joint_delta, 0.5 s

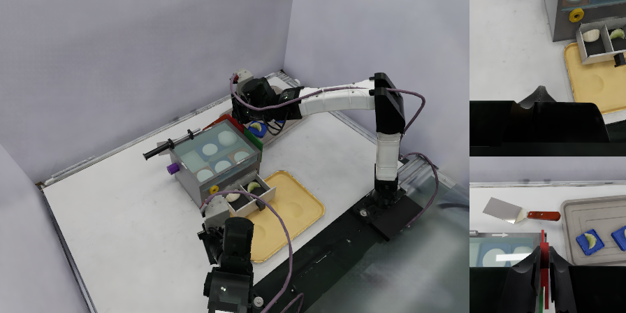R joints 37 108 86 -11 33 19, 468 -63 211, 90 -1 -44, -2 -100 -1, 12. L joints -46 17 30 -47 -29 -18, 166 241 166, 85 -18 -49, -20 -98 0, 0. Camera -154 415 903, 52 -39 -76, -61 -80 0

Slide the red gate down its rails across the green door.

R500507468539500500488
